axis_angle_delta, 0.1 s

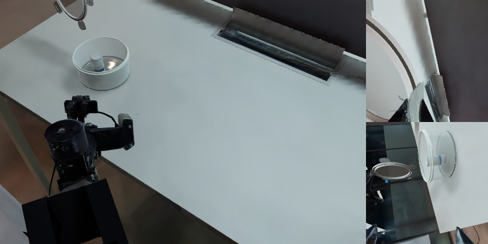R 280 91 152, 69 68 -25, -25 -10 -96, 67. L 528 429 262, 84 -3 -54, 53 -15 83, 9. Camera 4 -390 748, 50 39 -77, 62 -78 0

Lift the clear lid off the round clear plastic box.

right position: 0.0 0.0 -0.2; rotation: -0.75 0.66 -0.04 0.5; gripper: 6.7
left position: 0.4 2.2 -2.5; rotation: 0.80 0.60 -0.03 3.6; gripper: 0.0
